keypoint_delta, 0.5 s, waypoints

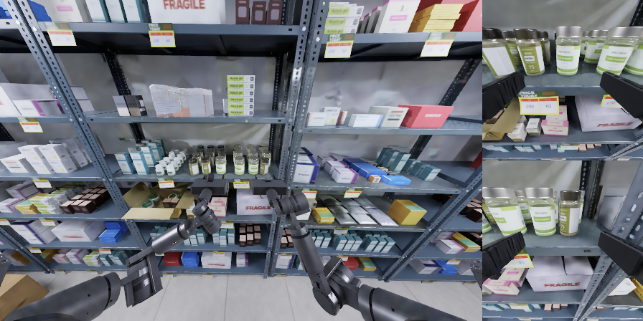R 139 441 667, 0 17 98, 100 0 0, 96. L -155 442 669, 0 17 99, 100 0 0, 96. Base. Camera 497, 0 45 89, 100 0 0

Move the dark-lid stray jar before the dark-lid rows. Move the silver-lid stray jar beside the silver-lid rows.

R500500500496500500505500500 L500500500495500500504500500 B523491500
